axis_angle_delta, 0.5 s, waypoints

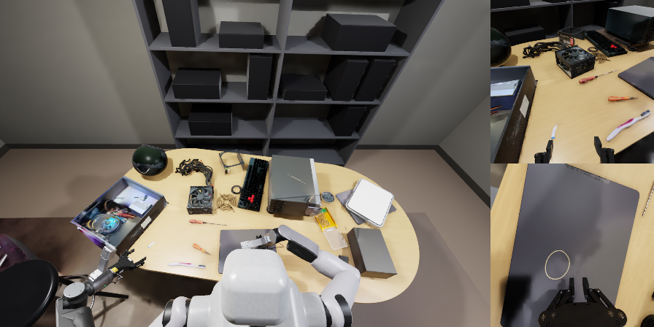R 330 -53 61, 15 29 -95, 96 20 22, 13. L 268 527 148, 72 -41 -56, -51 -86 -2, 70. Camera -67 59 1172, 67 -5 -74, -3 -100 3

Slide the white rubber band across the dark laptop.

right position: -1.2 2.6 -1.9; rotation: -0.81 0.37 0.45 19.2; gripper: 1.3
